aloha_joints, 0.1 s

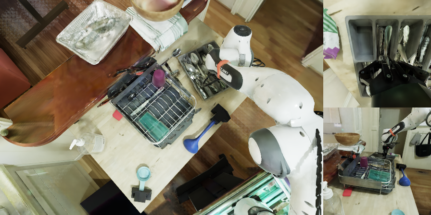R joints -14 56 -11 -75 12 129 -26, 681 -272 32, -3 1 -100, 4 100 1, 10. Camera 442 217 915, 23 -13 -97, -49 -87 0
[-0.242, 0.972, -0.191, -1.313, 0.207, 2.244, -0.451, 0.12]

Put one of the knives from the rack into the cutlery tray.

[-0.248, 0.974, -0.183, -1.299, 0.196, 2.260, -0.462, 0.00]
